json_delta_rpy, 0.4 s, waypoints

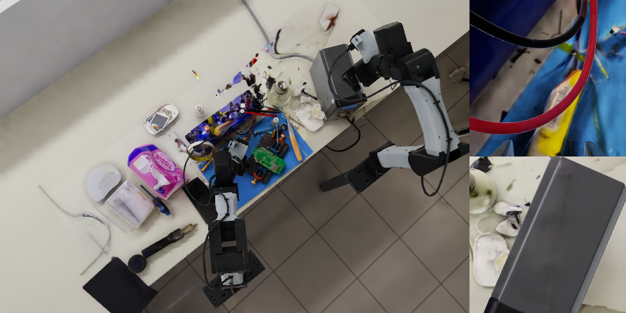R 278 -350 297, 44 2 -90, 3 -100 -1, 98. L 339 35 20, 43 -62 -65, -85 -53 -6, 36. Camera 141 195 1373, 13 -10 -99, -61 -79 0

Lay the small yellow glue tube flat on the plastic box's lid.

{"right": {"position": {"x": 0.0, "y": 0.0, "z": 0.1}}, "left": {"position": {"x": 0.5, "y": 0.7, "z": -2.7}, "rotation": {"roll": 0.6, "pitch": 0.0, "yaw": 0.1}}}
